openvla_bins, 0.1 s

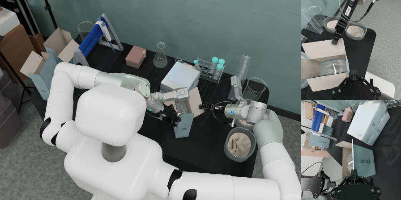R 224 31 1215, -66 -9 75, 70 31 65, 1. L 118 83 1183, 66 42 62, 0 83 -55, 0. Camera 1255, 0 -55 -83

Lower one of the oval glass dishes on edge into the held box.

128 128 128 128 128 128 0 134 124 131 128 128 128 0
